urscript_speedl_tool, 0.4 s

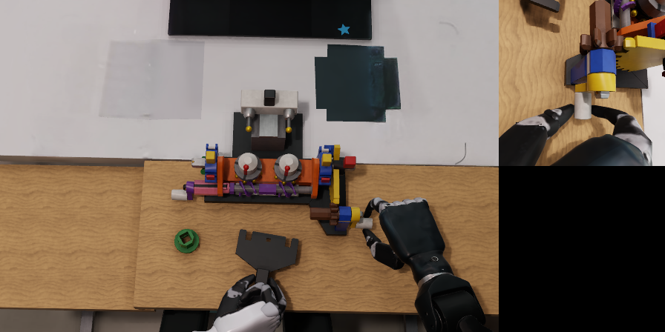R 188 1083 301, -49 82 30, 2 -33 94, 16, tips 10 95 161, 10 137 176, -5 100 117, -19 108 113, -38 117 111. L 19 1076 208, 13 40 91, 98 7 -17, 19, tips 11 104 158, 12 151 161, 26 112 111, 34 109 111, 57 108 108. Camera 1117, 0 94 35, 100 0 0

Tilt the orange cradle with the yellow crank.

speedl(in_tool([-0.001, 0.012, 0.000, -0.01, 0.00, -0.01]), a=5) # right
rq_move(255) # right
set_thumb([0.000, 0.000, 0.000]) # right
set_index([0.000, 0.000, 0.000]) # right
set_middle([0.000, 0.000, 0.000]) # right
set_ring([0.000, 0.000, 0.000]) # right
set_little([0.000, 0.000, 0.000]) # right
speedl(in_tool([0.008, 0.001, 0.007, 0.03, -0.03, -0.03]), a=5) # left
rq_move(255) # left
set_thumb([0.000, 0.000, 0.000]) # left
set_index([0.000, 0.000, 0.000]) # left
set_middle([0.000, 0.000, 0.000]) # left
set_ring([0.000, 0.000, 0.000]) # left
set_little([0.000, 0.000, 0.000]) # left
